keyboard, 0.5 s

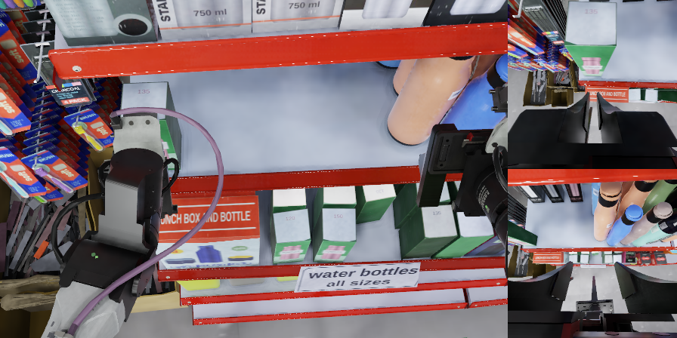R 246 579 249, -4 51 86, 100 1 4, 87. L -154 743 290, -8 57 82, 100 3 8, 14. Camera 884, 0 93 38, 100 0 0

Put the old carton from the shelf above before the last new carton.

L> a13 f2 w23 i1
